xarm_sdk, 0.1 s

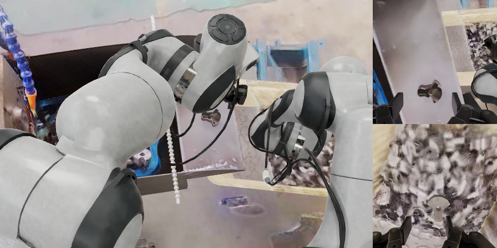R 448 -381 413, 3 -3 -100, -98 -18 -2, 55. L 465 -112 794, 1 1 -100, -28 -96 -1, 75. Camera 58 13 1855, 32 -5 -95, -14 -99 0
right.set_servo_cartesian([448.3, -381.0, 412.6, -178.8, -1.7, -79.9])
right.set_gripper_position(526)
left.set_servo_cartesian([465.4, -112.4, 793.7, -179.3, -0.2, -16.2])
left.set_gripper_position(710)

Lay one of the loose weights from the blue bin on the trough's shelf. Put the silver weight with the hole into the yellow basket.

right.set_servo_cartesian([431.7, -374.4, 483.8, -179.8, 0.0, -79.8])
right.set_gripper_position(850)
left.set_servo_cartesian([455.6, -107.3, 852.5, -179.7, 0.2, -16.0])
left.set_gripper_position(847)
